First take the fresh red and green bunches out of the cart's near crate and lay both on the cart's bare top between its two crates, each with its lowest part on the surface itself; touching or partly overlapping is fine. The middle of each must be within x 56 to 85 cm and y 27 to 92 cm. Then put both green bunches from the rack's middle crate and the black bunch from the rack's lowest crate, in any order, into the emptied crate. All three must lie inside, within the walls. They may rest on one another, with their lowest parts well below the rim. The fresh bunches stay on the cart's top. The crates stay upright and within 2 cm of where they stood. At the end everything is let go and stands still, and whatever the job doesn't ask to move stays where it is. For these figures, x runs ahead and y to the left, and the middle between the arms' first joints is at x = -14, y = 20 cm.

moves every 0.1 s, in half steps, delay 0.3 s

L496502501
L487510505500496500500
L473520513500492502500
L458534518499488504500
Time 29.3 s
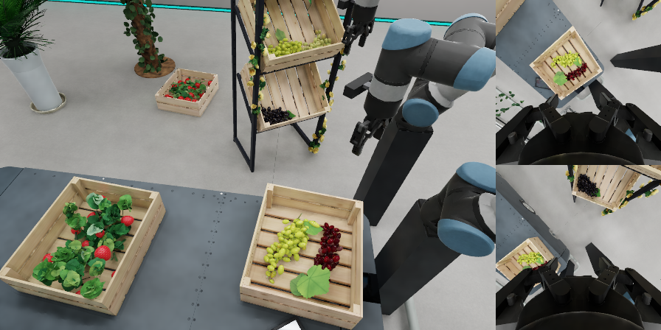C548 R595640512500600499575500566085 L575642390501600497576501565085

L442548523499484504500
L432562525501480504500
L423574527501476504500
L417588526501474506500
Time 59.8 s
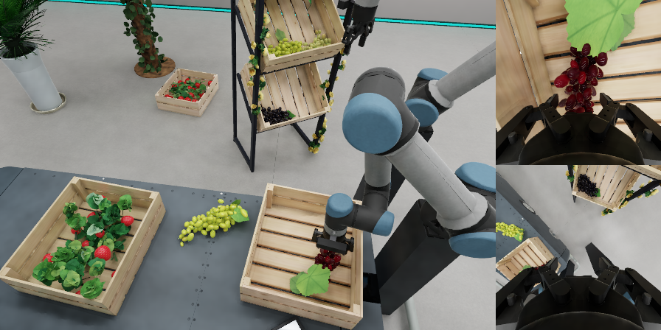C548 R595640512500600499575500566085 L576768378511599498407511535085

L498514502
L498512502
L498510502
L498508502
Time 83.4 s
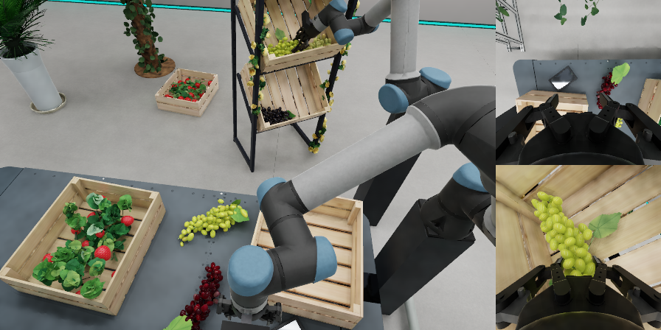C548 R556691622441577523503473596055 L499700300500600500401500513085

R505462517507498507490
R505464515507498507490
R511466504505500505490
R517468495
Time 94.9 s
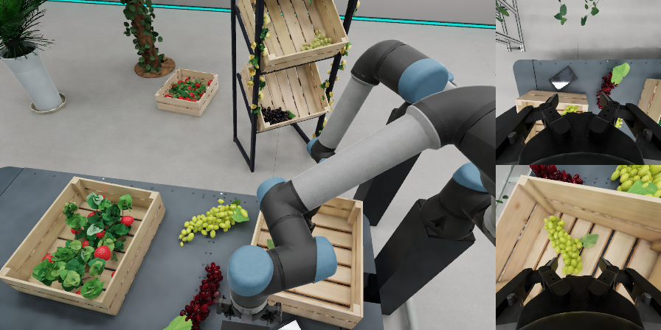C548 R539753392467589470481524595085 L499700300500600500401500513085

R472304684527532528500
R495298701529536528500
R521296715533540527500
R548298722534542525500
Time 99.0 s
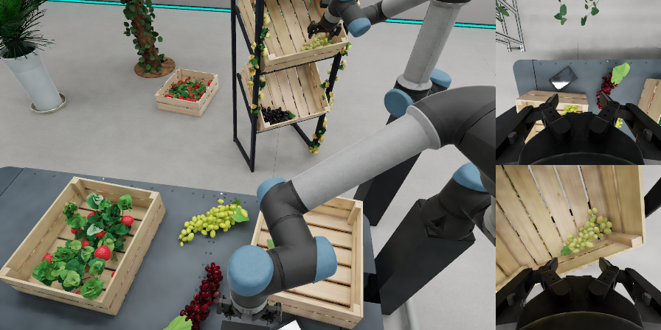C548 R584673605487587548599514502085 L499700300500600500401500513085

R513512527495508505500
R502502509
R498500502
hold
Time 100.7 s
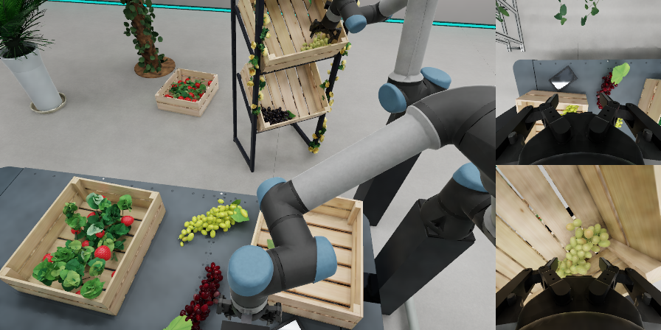C548 R590685624483590539596524485085 L499700300500600500401500513085

R497514505
R496516507
R496514507
R496512507
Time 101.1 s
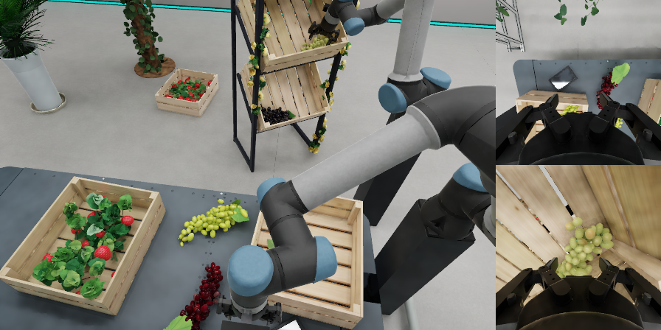C548 R589688625483590539596524485085 L499700300500600500401500513085

R499510506
R499510506
R499508506
R499508506
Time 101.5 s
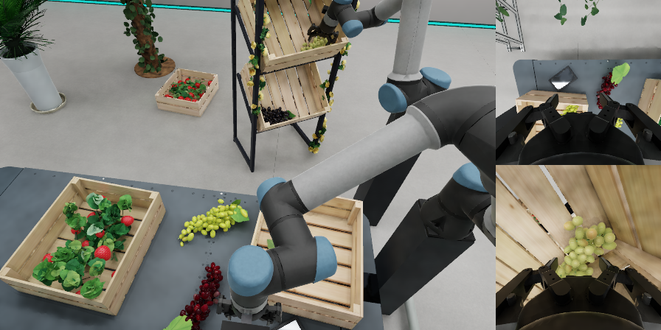C548 R588690626483590539596524485085 L499700300500600500401500513085

R499508504
R499508504
R499506504
R499504504
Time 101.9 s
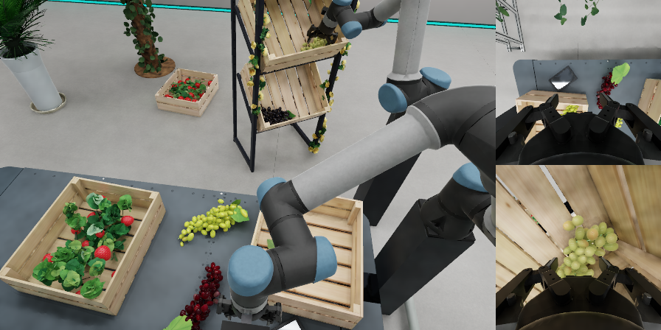C548 R588692627483590539596524485085 L499700300500600500401500513085

R500504502
R500504502
R500506502
R500506502
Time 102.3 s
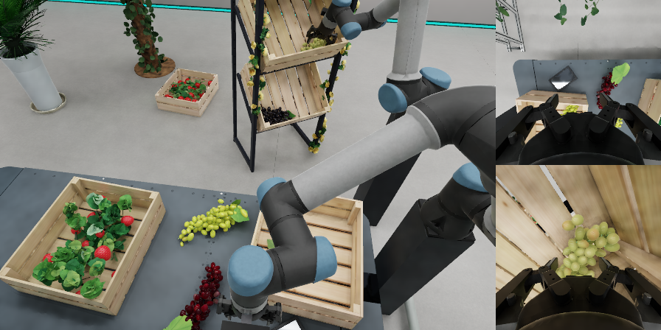C548 R588693627483590539596524485085 L499700300500600500401500513085

R499506504
R499504504
R499506504
R500504502
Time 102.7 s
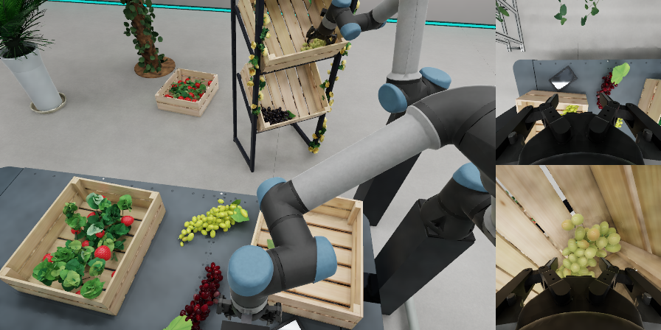C548 R588694628483590539596524485085 L499700300500600500401500513085

R500504502
R500502502
hold
hold
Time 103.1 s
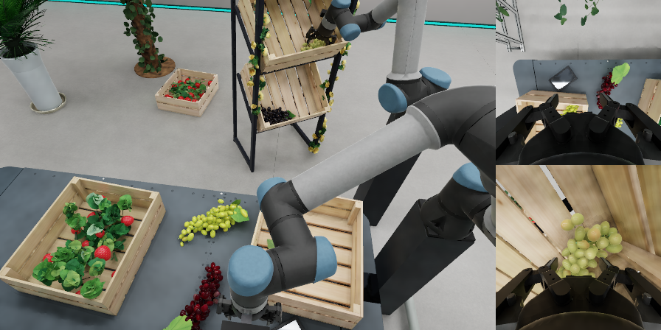C548 R588695628483590539596524485085 L499700300500600500401500513085

hold
hold
R500500500500500500460
R500500500500500500460
R500500500500500500460
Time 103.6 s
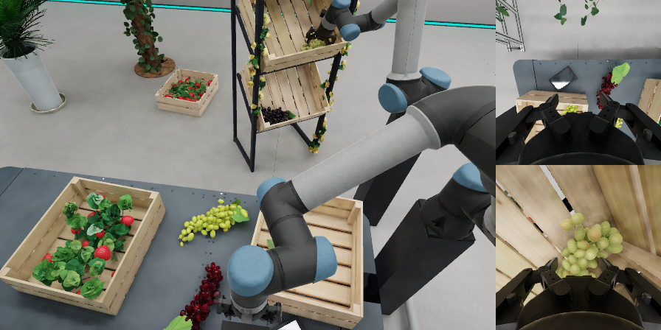C548 R587695628483590539596524485085 L499700300500600500401500513085

R500500500500500500460
R500500500500500500460
R500500500498500500460
R500500500498500500460
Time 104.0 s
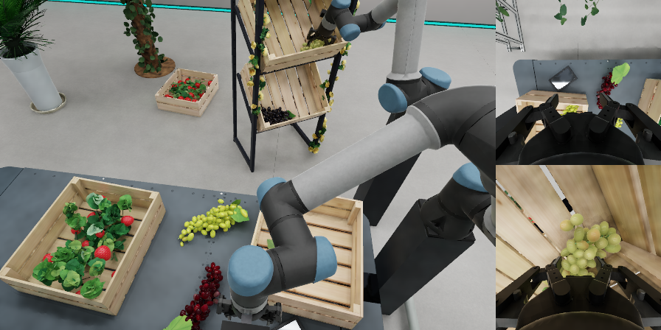C548 R587695628483590539596524485068 L499700300500600500401500513085

hold
hold
hold
hold
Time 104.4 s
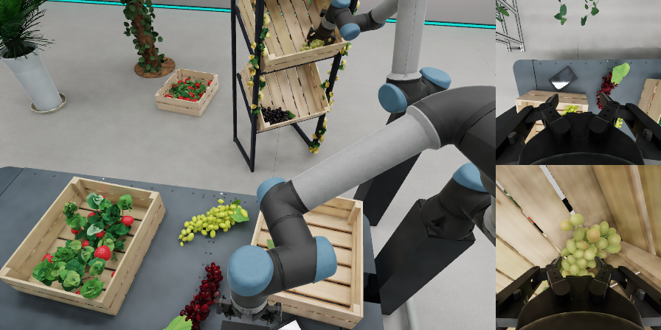C548 R587695628483591539596524485068 L499700300500600500401500513085

R496490499502500500490
R492478498504500501490
R488468498505500503490
R488464498505500503490
R488464498505500503490
R488464498506500501490
R488464498506500501490
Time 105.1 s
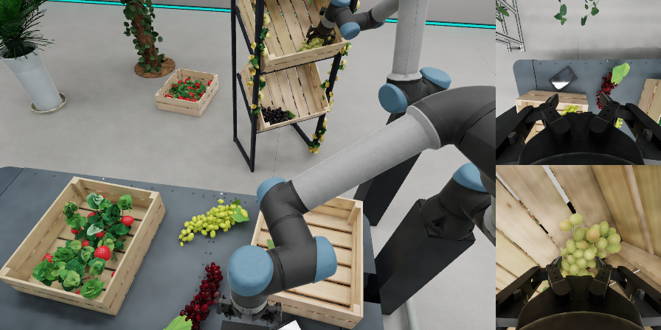C548 R586692628483590541596525485067 L499700300500600500401500513085

R488466498506498501490
R492476498
R496488499
R498494500
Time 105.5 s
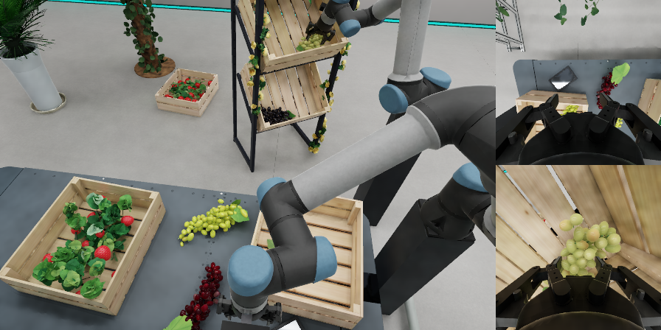C548 R584686628482588544595526486067 L499700300500600500401500513085

R500494500
R500494500
R500496500
hold
hold
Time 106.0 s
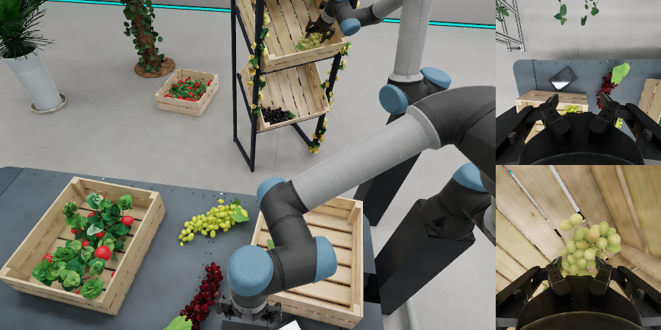C548 R584685628481588544596527487067 L499700300500600500401500513085

hold
R499492494504504501490
R499476477511514506490
R497452454522526513490
R500430433530536523490
R505414415536540532490
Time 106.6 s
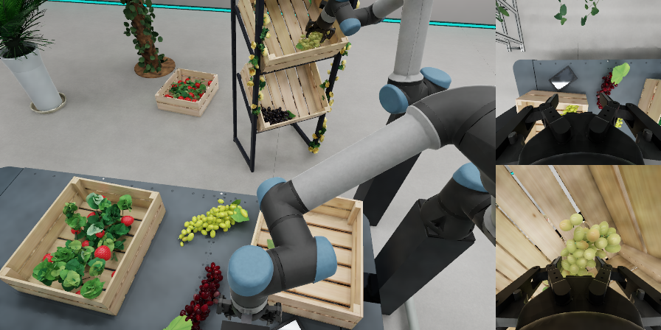C548 R583683627481587546595528486067 L499700300500600500401500513085

R513408407537542538490
R521414406535538540490
R523428419527530536490
R520454443519518526490
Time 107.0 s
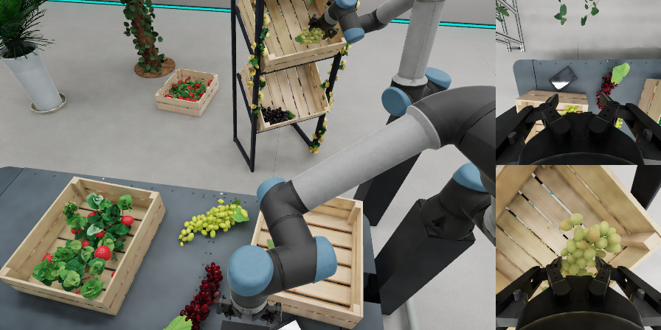C548 R584671615481573565585545473067 L499700300500600500401500513085

R510480471507508514490
R504498491
R500504498
hold
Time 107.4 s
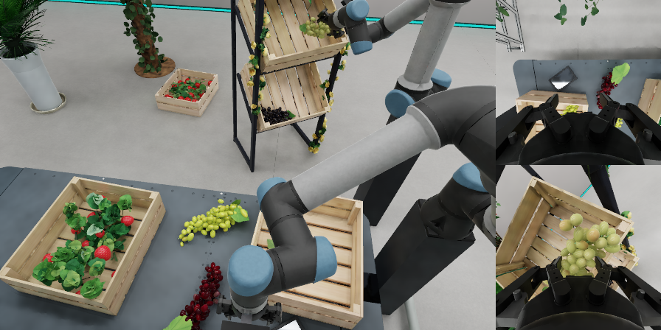C548 R587659603480558579569565469067 L499700300500600500401500513085

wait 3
R491506494
R462518478493494503490
R418534450487486505490
R374550417478476510490
R341566379469470510490
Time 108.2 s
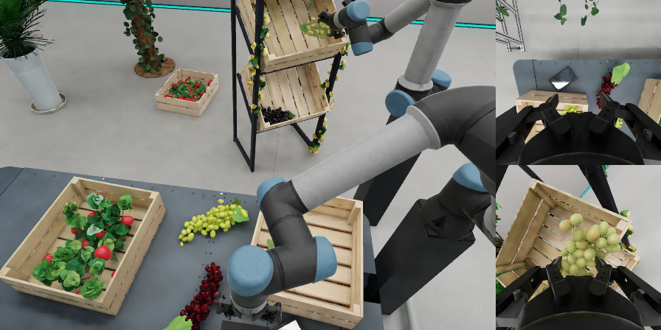C548 R586659601480558579568566469067 L499700300500600500401500513085

R321580336463466509490
R314594292456464505490
R320604246453464502490
R387570324467476499490
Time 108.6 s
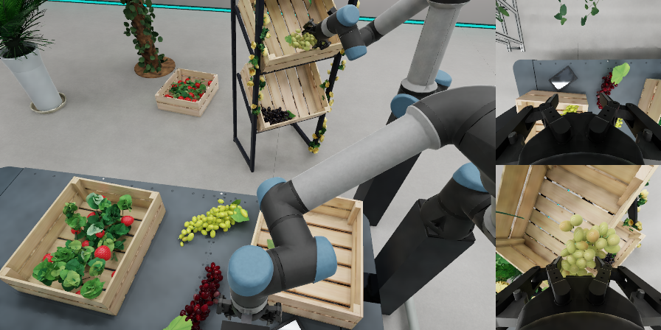C548 R564669585466567566569565469067 L499700300500600500401500513085

R401574296466476497490
R415586252461474490490
R426576276465478491490
R455578262466478485490
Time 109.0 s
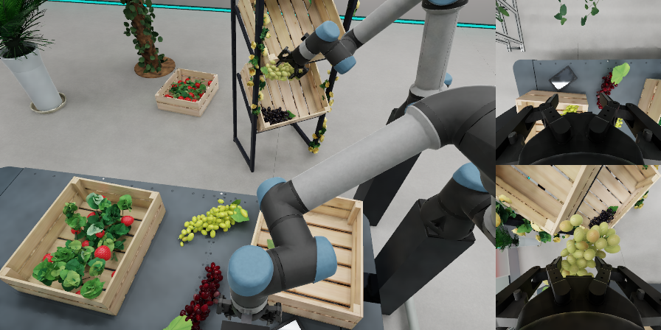C548 R537684548455580540574558467067 L499700300500600500401500513085

R480586230465478481490
R485576256469480481490
R517572260474482478490
R547576244475482472490
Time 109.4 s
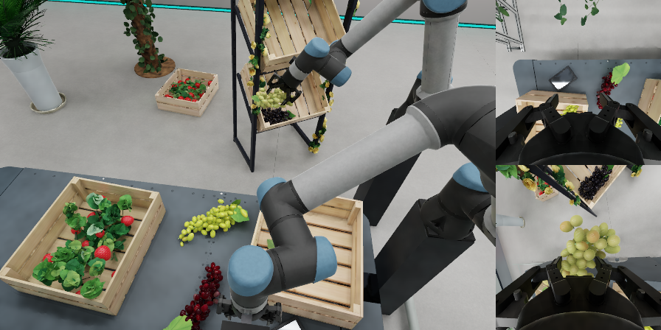C548 R526698507457589515583545467067 L499700300500600500401500513085

R543568272478484477490
R566564289481486474490
R588564290483486472490
R580556312487488475490
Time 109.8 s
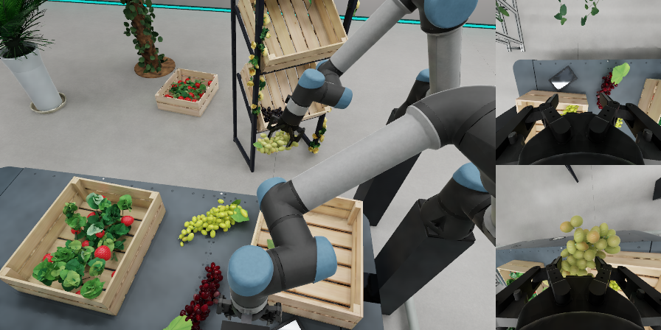C548 R528711465469595496591529470067 L499700300500600500401500513085

R588550342491490476490
R595548356495492476490
R622556327494488472490
R599542376496492479490
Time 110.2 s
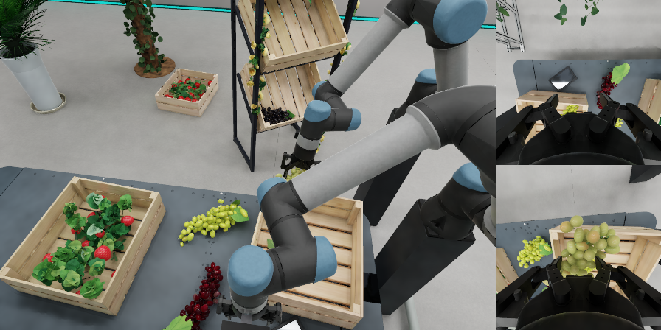C548 R543723426487598483597509476067 L499700300500600500401500513085

R562524425497494485490
R527512467499498494490
R506504489
hold
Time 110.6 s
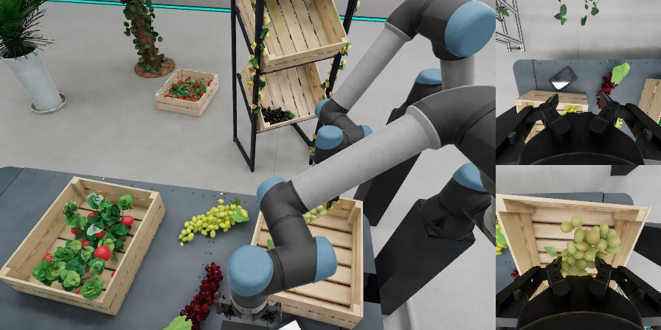C548 R562731401502598480598494482067 L499700300500600500401500513085

hold
hold
hold
hold
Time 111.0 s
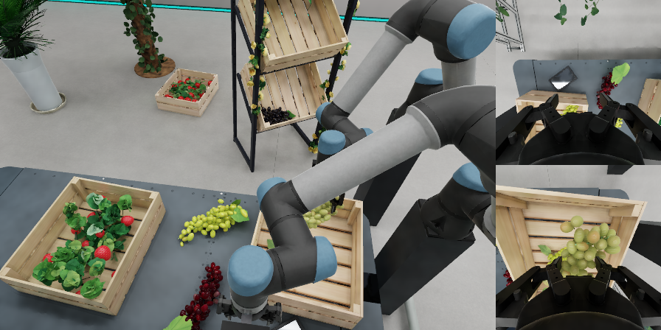C548 R564732399504598480598493482067 L499700300500600500401500513085

hold
R493514482
R484556439
R479614385500498498490
R487666344
R505690336
R524680356
R528630406500498498490
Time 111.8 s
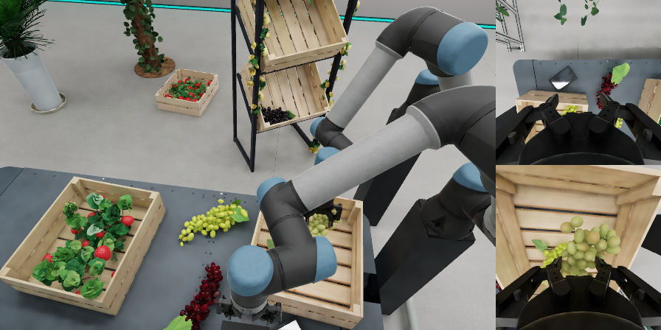C548 R561744385505598480598492483067 L499700300500600500401500513085

R517564457
R504516491
hold
hold
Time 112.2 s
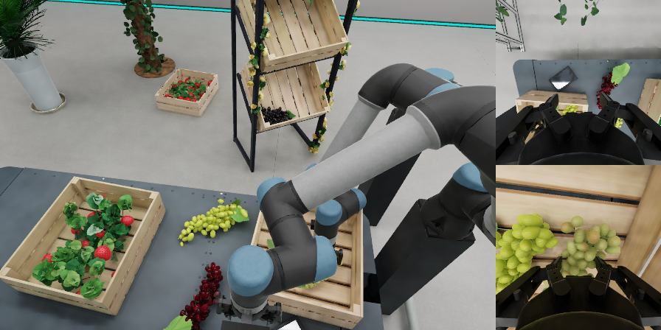C548 R564773363506598480598491484067 L499700300500600500401500513085

hold
R500498502500500502518
R500496502500500502518
R498496502500500500518
R498494500500500500514
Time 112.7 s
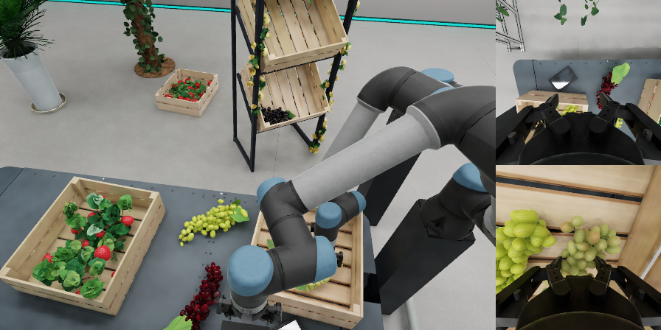C548 R565774362506598480598491484067 L499700300500600500401500513085

R498482502
R497470504
R497462504
R495462505
